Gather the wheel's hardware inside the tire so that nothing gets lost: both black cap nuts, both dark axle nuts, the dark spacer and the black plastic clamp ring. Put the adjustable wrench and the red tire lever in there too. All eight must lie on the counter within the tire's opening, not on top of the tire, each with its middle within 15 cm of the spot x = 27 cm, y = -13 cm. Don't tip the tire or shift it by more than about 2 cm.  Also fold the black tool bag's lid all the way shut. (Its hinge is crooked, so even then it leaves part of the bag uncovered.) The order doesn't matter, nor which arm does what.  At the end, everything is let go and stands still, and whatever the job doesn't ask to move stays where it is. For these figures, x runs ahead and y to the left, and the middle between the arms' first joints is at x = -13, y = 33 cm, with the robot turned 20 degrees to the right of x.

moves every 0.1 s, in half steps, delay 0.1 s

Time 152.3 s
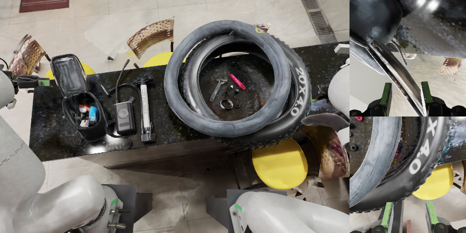C570 R613652319501599517600500494044e567564198 L362695364587545518455562564043e381595296

L500500497500498500540
L501500499500498500532
L503500497500500500523
L501500499500500500514
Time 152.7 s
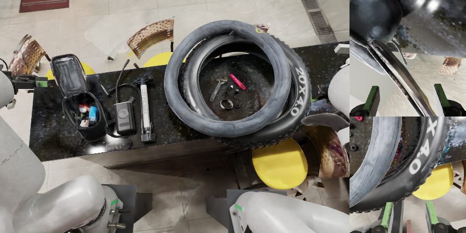C570 R613652319501599517600500494044e567564198 L362695363587545518455562564075e381595296

L503500500500500500505
L501502501
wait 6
L510504504
L522506506
L540510510
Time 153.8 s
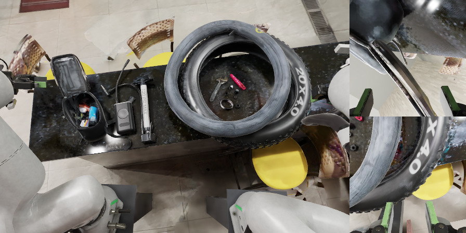C570 R613652319501599517600500494044e567564198 L363695363588545518455562564085e382594296

L556514513
L572516517
L580518519
L566492514504498504500
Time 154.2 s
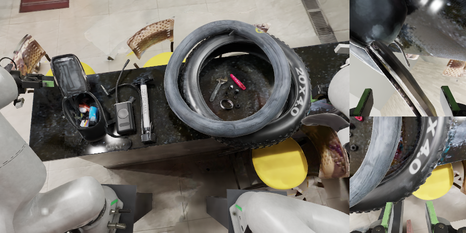C570 R613652319501599517600500494044e567564198 L371697365588544516457563564085e385593296

L546466507507500504500
L524440495513502507500
L508426486517504508500
L503424470522506509500
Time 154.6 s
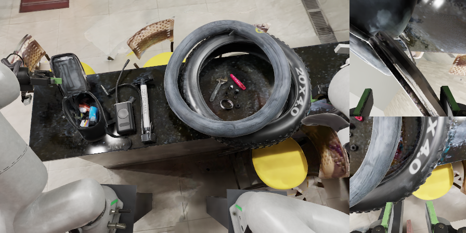C570 R613652319501599517600500494044e567564198 L379691367589543517458560568085e390587294

L505426459522508509500
L508432447522508509500
L512438440522510509500
L515446433522510509500
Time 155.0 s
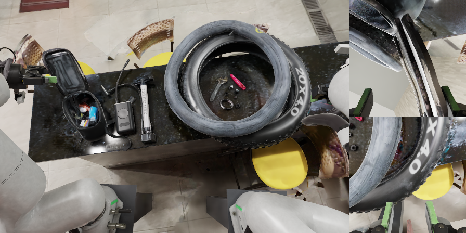C570 R613652319501599517600500494044e567564198 L380681363588543518459552575085e392580288

L518452427522510509500
L519462420523512510500
L519470417524512509500
L516480414524512509500
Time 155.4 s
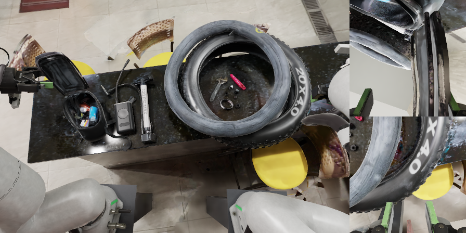C570 R613652319501599517600500494044e567564198 L383674353588543517463542583085e395573279

L515488413524510509500
L510502412529512510500
L507510412535514513500
L503522416543520515500
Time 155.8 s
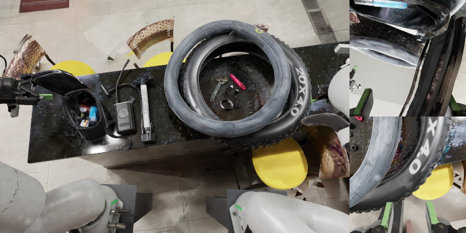C570 R613652319501599517600500494044e567564198 L386672341589543517468530590085e397568271

L499530421550524516500
L495538428557528517500
L491544432562530519500
L487552440563530517500
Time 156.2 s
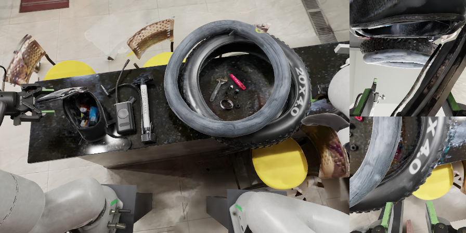C570 R613652319501599517600500494044e567564198 L388676330588543517479504598085e398565266

L485556445565530518500
L482562451565532518500
L480568457563532517500
L471570463559532516500
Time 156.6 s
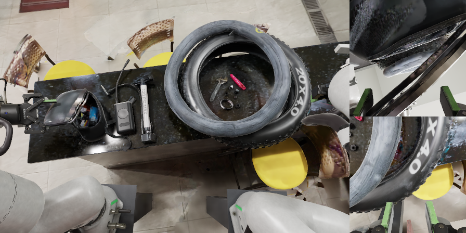C570 R613652319501599517600500494044e567564198 L388683322588544519494470595085e396566266

L462570468554530515500
L437548474537522513500
L414526478520514508500
L392494482507508507500
